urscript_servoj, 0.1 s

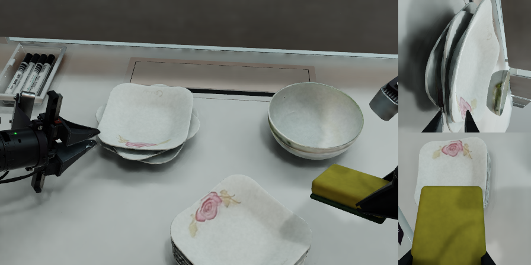R joints 3 79 80 -78 -36 -41, 258 -194 218, 14 59 -79, 75 -58 -31, 47. L joints -1 104 48 23 39 -66, 440 185 72, 63 -65 -43, 30 -31 90, 18. Camera -25 -28 609, 67 5 -74, 8 -100 0
servoj([0.0481, 1.3729, 1.3901, -1.3542, -0.6225, -0.7092]) # right
rq_move(118) # right
servoj([-0.0249, 1.8155, 0.8409, 0.4054, 0.6844, -1.1476]) # left
rq_move(203) # left

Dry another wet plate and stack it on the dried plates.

rq_move(248) # right
servoj([-0.0388, 1.8712, 0.8656, 0.4382, 0.6842, -1.1613]) # left
rq_move(204) # left
